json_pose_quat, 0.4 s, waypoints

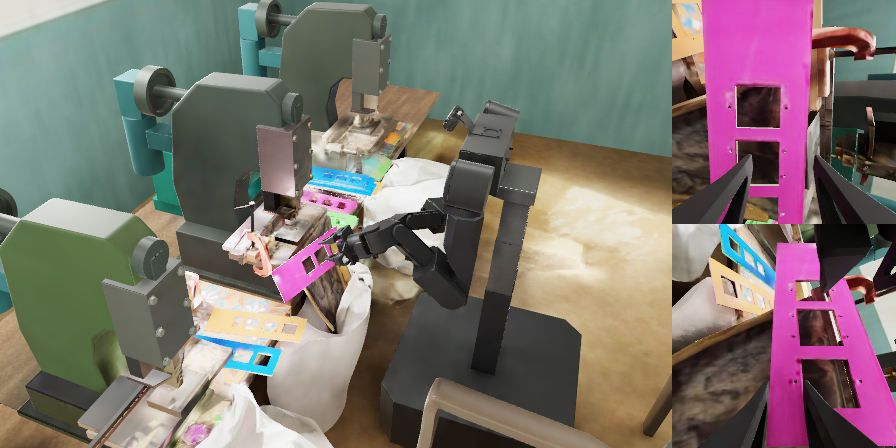R 351 182 147, 68 69 -25, 46 -13 88, 27. L 374 270 216, 90 5 -44, 44 -11 89, 47. Camera -181 1524 1246, 32 -76 -56, -92 -38 0
{"right": {"position": [0.351, 0.182, 0.147], "rotation": [0.104, 0.448, 0.652, 0.603], "gripper": 0.027}, "left": {"position": [0.374, 0.270, 0.216], "rotation": [0.337, 0.622, 0.576, 0.409], "gripper": 0.047}}

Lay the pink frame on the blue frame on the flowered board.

{"right": {"position": [0.350, 0.190, 0.135], "rotation": [0.125, 0.443, 0.656, 0.598], "gripper": 0.000}, "left": {"position": [0.383, 0.259, 0.210], "rotation": [0.339, 0.630, 0.571, 0.402], "gripper": 0.048}}
